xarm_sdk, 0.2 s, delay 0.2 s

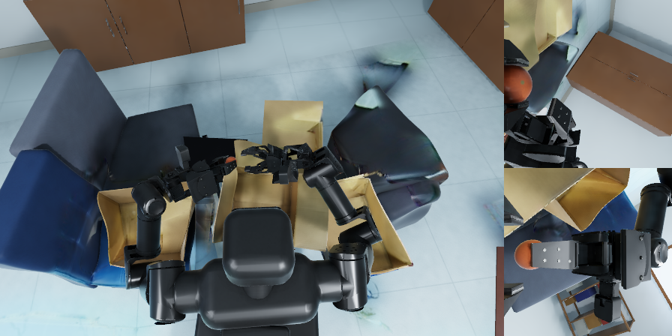R 442 13 476, 11 98 -19, 46 12 88, 56. L 446 68 469, 50 -86 -14, -74 -50 45, 36. Camera -115 10 1401, 49 -2 -87, -7 -100 -2
right.set_servo_cartesian([441.7, 13.2, 476.3, 102.1, -25.8, 168.2])
right.set_gripper_position(457)
left.set_servo_cartesian([446.3, 68.1, 468.9, 107.6, -61.7, 14.5])
left.set_gripper_position(289)

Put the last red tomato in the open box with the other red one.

right.set_servo_cartesian([443.9, 31.6, 474.4, 101.8, -25.8, 168.6])
right.set_gripper_position(401)
left.set_servo_cartesian([446.2, 67.8, 469.0, 107.8, -61.8, 14.2])
left.set_gripper_position(261)
